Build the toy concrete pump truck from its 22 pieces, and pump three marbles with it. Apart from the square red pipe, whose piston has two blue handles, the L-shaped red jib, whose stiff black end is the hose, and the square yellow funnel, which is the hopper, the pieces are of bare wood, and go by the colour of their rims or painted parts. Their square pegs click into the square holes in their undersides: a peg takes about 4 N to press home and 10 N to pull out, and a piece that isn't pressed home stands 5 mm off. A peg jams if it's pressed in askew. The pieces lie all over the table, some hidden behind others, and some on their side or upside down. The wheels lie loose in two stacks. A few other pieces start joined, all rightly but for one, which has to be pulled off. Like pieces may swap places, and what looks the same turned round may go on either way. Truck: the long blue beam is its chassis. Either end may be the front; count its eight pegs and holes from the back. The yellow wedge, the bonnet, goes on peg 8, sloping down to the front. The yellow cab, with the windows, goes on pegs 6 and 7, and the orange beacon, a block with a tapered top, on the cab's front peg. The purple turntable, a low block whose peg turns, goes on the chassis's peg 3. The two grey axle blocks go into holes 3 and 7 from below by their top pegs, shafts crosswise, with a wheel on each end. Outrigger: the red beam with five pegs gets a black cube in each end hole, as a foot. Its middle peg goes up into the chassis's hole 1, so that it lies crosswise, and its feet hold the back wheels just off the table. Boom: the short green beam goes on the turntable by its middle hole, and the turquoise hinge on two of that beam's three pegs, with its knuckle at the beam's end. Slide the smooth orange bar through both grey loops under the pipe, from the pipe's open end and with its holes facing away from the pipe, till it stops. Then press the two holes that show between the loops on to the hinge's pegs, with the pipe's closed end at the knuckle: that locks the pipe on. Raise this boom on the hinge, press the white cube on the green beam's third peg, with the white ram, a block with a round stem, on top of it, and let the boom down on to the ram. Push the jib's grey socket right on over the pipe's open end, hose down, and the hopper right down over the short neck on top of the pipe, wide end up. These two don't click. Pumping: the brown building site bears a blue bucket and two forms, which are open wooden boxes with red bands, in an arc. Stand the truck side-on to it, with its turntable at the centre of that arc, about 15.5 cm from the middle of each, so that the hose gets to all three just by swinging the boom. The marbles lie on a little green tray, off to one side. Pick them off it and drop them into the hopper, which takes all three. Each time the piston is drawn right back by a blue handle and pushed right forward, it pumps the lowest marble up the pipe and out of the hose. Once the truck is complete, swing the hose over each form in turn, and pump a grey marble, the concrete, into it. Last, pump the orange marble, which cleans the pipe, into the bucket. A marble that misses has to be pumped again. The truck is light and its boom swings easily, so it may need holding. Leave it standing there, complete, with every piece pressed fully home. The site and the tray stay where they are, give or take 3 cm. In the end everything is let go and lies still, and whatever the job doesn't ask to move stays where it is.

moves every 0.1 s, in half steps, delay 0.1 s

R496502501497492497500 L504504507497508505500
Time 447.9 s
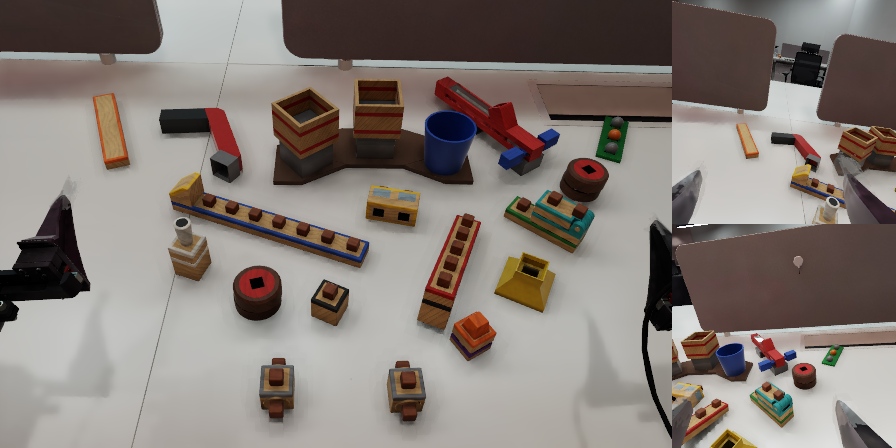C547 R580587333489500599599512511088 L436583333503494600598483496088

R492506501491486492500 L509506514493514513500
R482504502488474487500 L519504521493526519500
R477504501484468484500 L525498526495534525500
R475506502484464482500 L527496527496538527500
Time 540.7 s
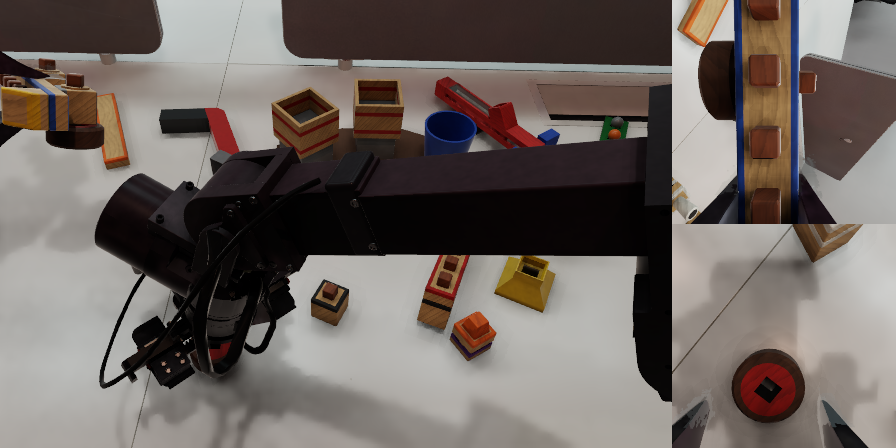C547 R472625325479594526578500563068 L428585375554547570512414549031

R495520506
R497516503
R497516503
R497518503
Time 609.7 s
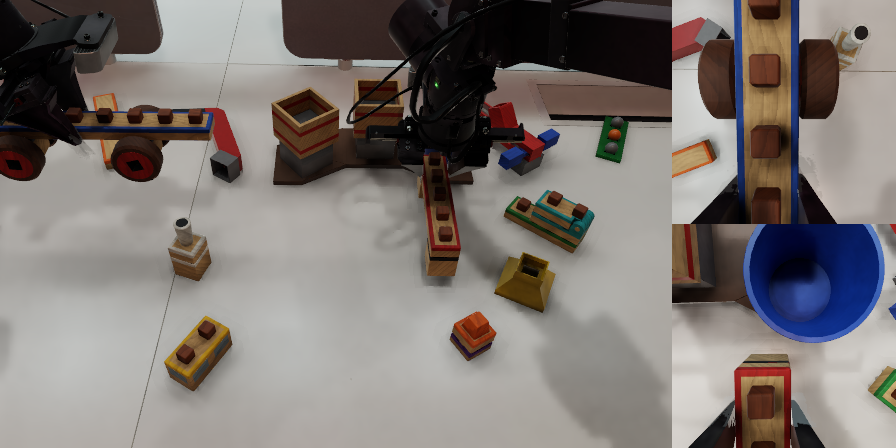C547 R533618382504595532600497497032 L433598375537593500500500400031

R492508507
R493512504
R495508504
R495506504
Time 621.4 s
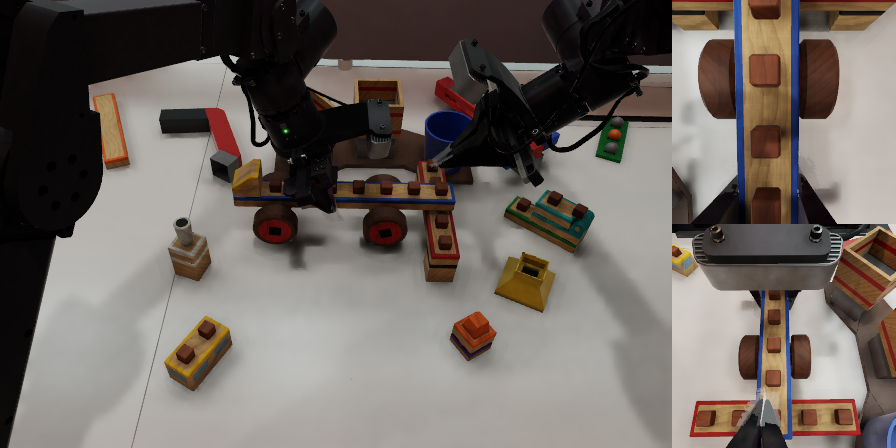C547 R531604368424565499502504600000 L501618370536593500500500400031

R504514505
R504510505
R504510505
R504512505
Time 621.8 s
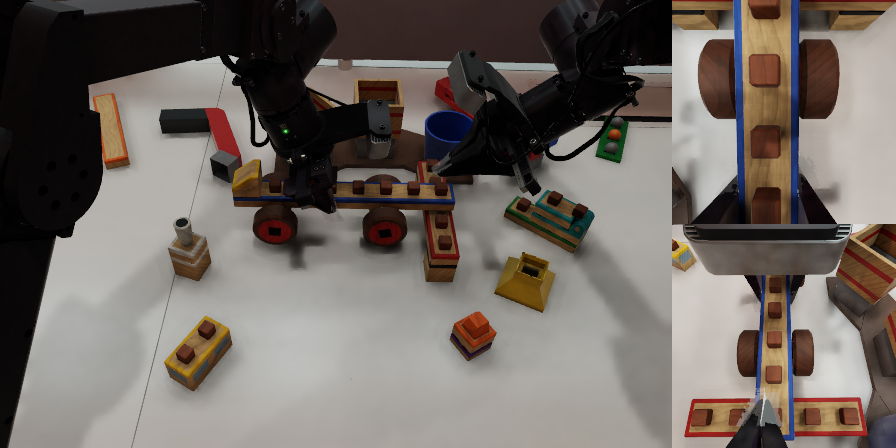C547 R531606368424565499501504600000 L501618370536593500500500400031

R504514505
R504510505
R502506506
R502502506
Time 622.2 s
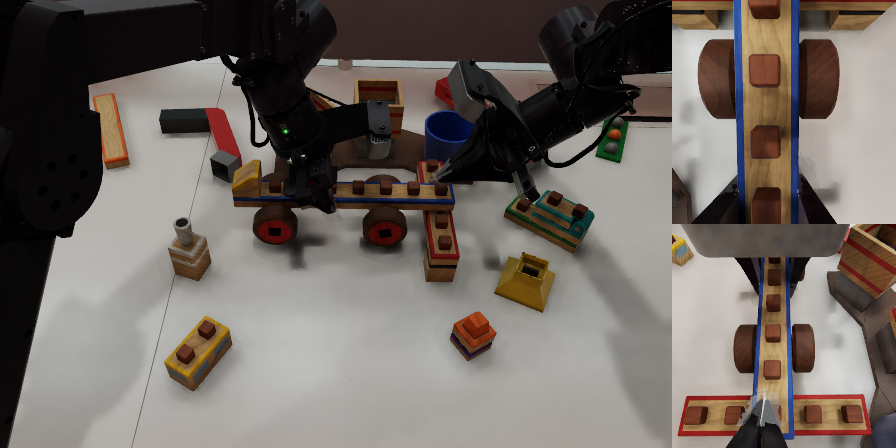C547 R532609368424565499502504600000 L501619370536593499500500400031

R501504504
R501506504
R501506504
R503506503
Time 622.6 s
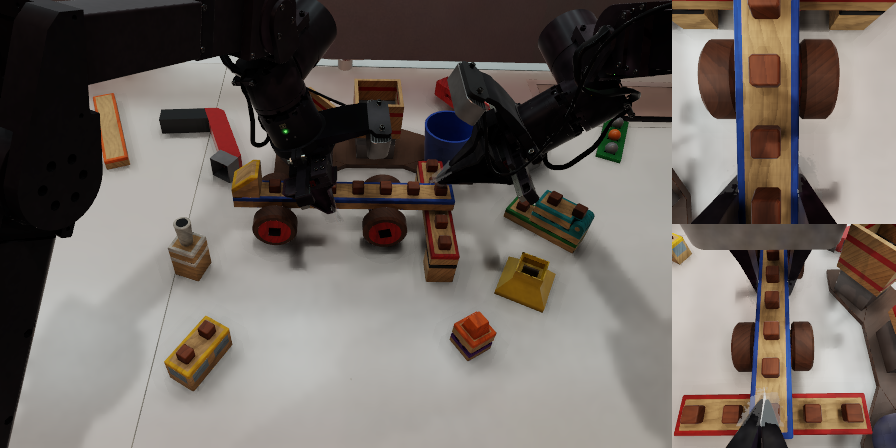C547 R532610369424565499502504600000 L501618370536593499500499400031

R501508504 L498502501
R501508504
R501506504 L500504500
R503508503 L500504500
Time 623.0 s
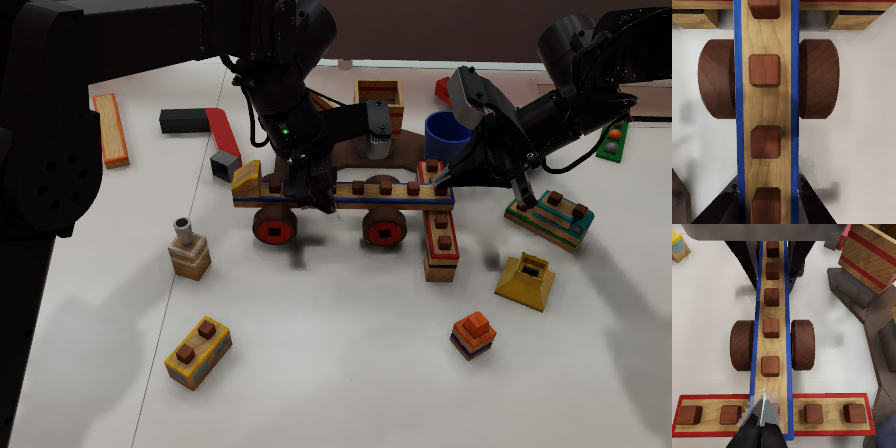C547 R532611369423564499501503600000 L501619370536593499500499400031

R503510503 L500504500
R504512505 L500504500
R503514503 L501504502
R505516503
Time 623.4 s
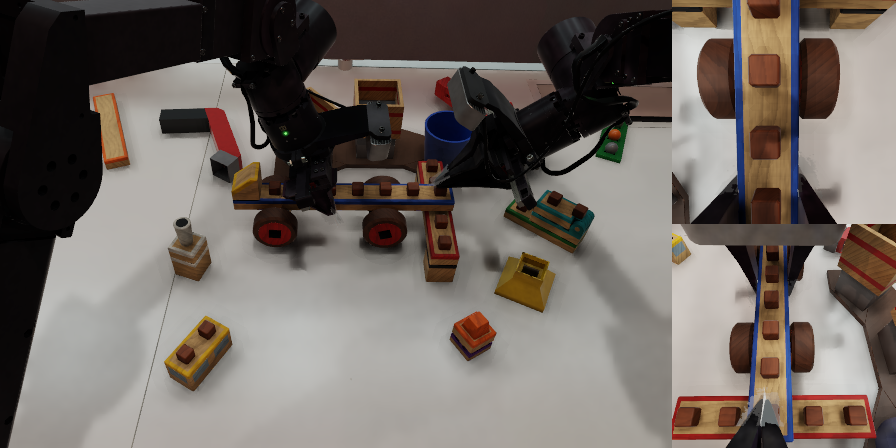C547 R531611369422563499501503600000 L501619370536593499500499400031

R506518505
R506520505500502494500
R505520503500502494500
R508518504502502493500
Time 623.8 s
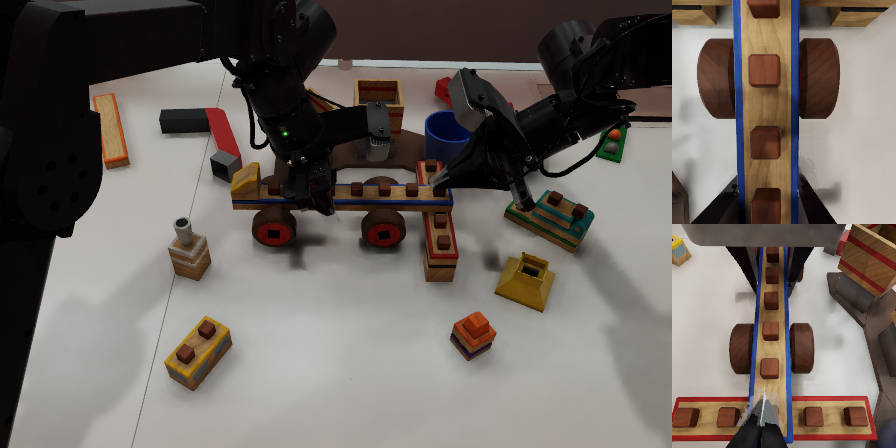C547 R531611369421562499501503600000 L501619370535594499500499400031

R508518504501502491500
R508518504501502489500
R509518503501502489500
R507516502499502492500
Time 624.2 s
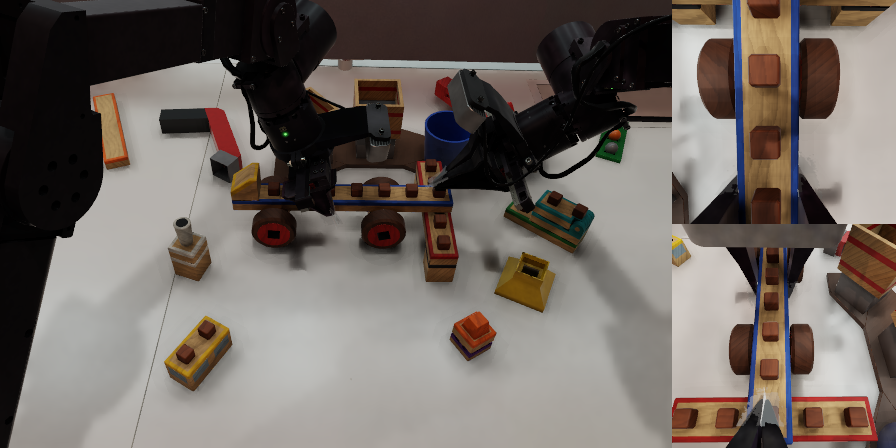C547 R531612369422562499501503600000 L501620370535594499500499400031

R507512502500502494500
R507510502
R507510502
R507510502
R507510502
R507510502
R507504502
R507496502
R507490502 L502500499
R507484502 L500502500501500496490
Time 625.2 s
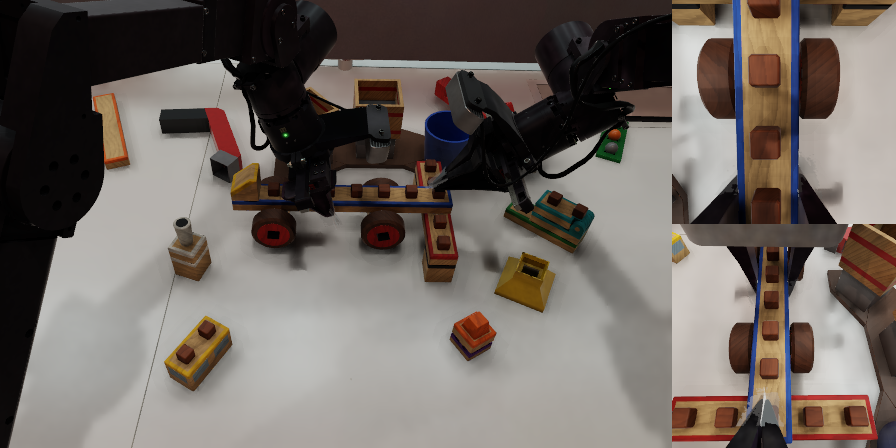C547 R531612369423564499501503600000 L501620370535594499500499400031

R517466488499504498500 L500504500500500494490
R528450476500506500500 L497504499500500494490
R525450459498520501500 L496500499501500497521
R513462448496532501500 L496500499502500499521
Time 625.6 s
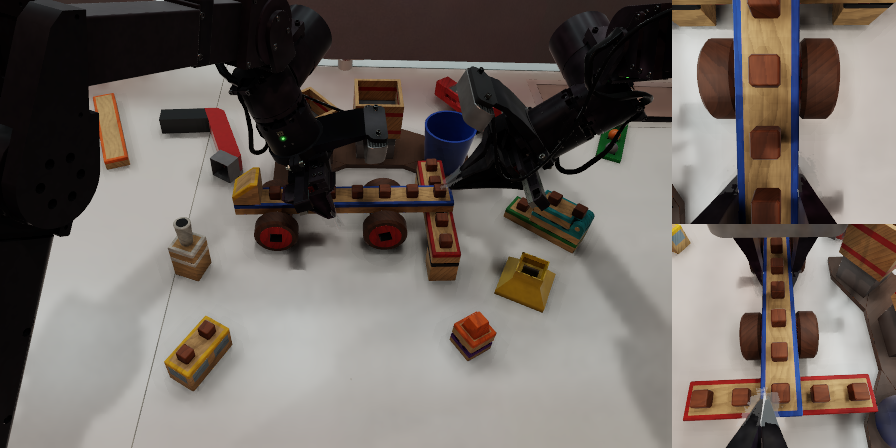C547 R537608364427569503507504600000 L501621370539592499500499400034

R503474451497538499540 L485476499501500502517
R501478456497540499540 L470456499
R499482458498540501540 L458448480500486506500
R500482460498540501527 L449452464498474507500
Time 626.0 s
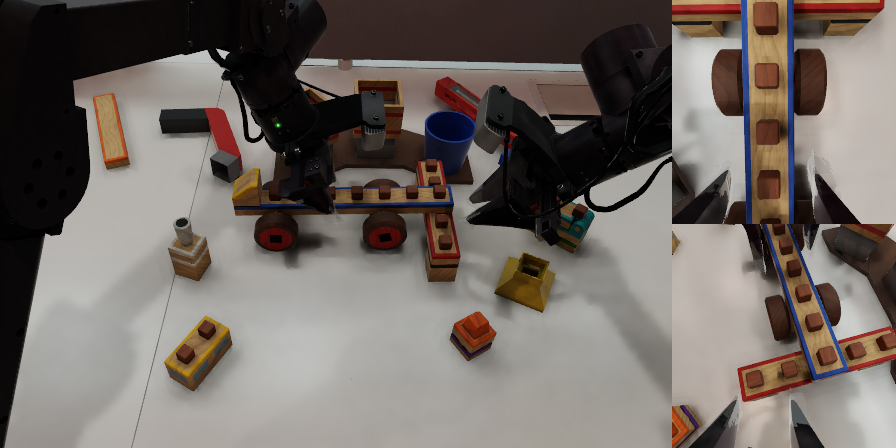C547 R539608353435574518533505594044 L499613369541591500501500400051

R497482478501526504514 L462476472499476509500
R497482476501528502505 L468492470499472511500
R499488463498534501500 L461502458497464511500
R499486452498538501500 L460496452497458511505
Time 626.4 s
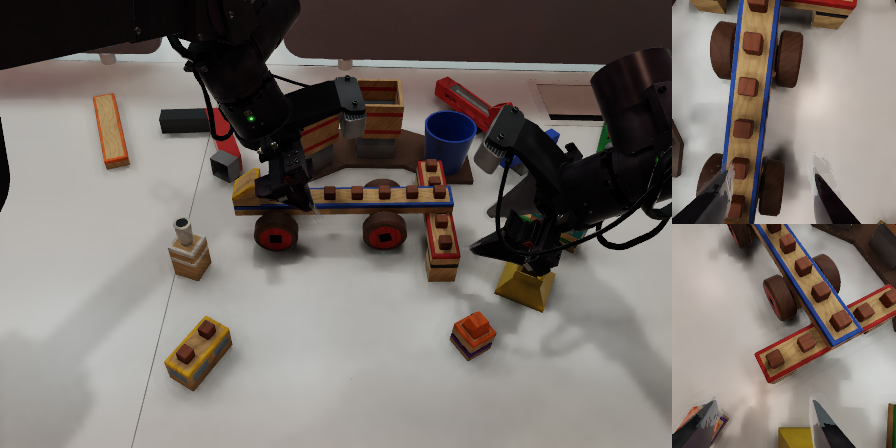C547 R540608346444577530552504586058 L493608360538593505519497402051

R501488456498540501500 L463496455499456511505
R501488456497540499500 L463500455499456511500
R502490453496542499500 L462500453497454511500
R503496449496542499500 L461498456499454511500
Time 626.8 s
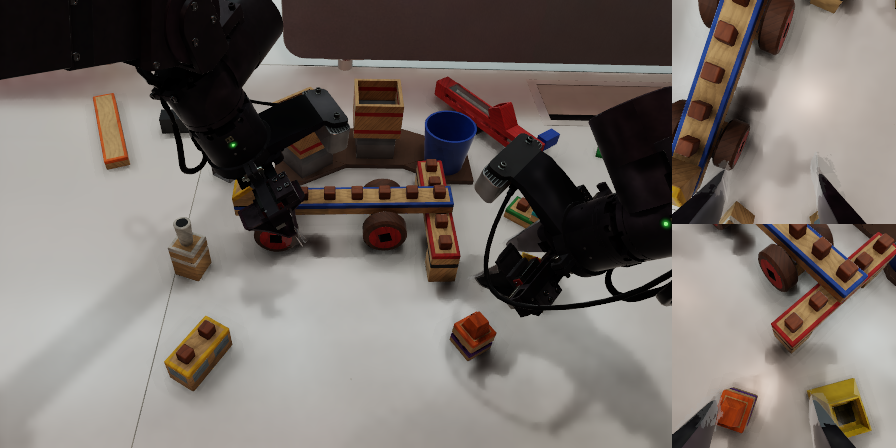C547 R541609336459581542572500570058 L487606350532594512543497410055

R503504444495542497500 L460500454499454511500
R499524450496532501500 L462500460499458511500
R494542456497524503500 L465502463499462511500
R489540466497516505500 L468504470499468509500
